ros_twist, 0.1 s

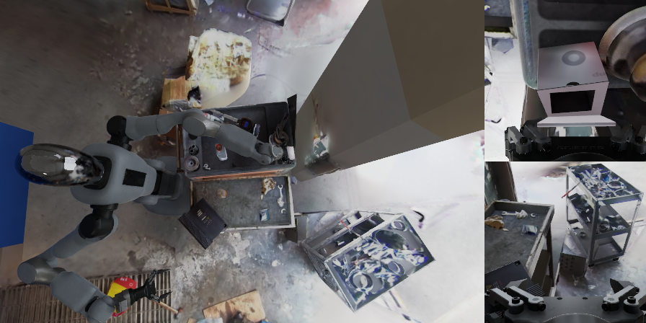R 298 -473 173, 76 28 -58, 35 -94 0, 102. L 847 279 113, 58 25 -78, -30 95 9, 84. Camera 602 -21 1305, -3 17 -98, 99 14 0

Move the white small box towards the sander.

right_twist: {linear: {x: 0.000, y: 0.000, z: 0.000}, angular: {x: 0.00, y: 0.00, z: 0.00}}
right_gripper: {position: 0.102}
left_twist: {linear: {x: 0.000, y: 0.000, z: 0.000}, angular: {x: 0.00, y: 0.00, z: 0.00}}
left_gripper: {position: 0.043}
